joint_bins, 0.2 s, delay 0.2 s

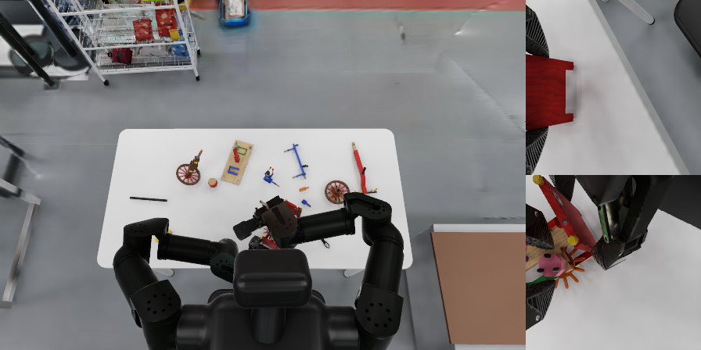R joints -71 -22 101 -120 19 71 79, 327 -15 73, 0 -3 -100, 87 49 -1, 36. L joints -56 37 -103 -128 -82 -16 -72, 274 -15 37, 44 -25 -86, 50 86 0, 74. Camera 29 1 1346, 37 1 -93, 1 -100 -1

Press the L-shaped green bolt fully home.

120 128 126 121 126 133 136 99 128 128 128 128 128 128 128 89
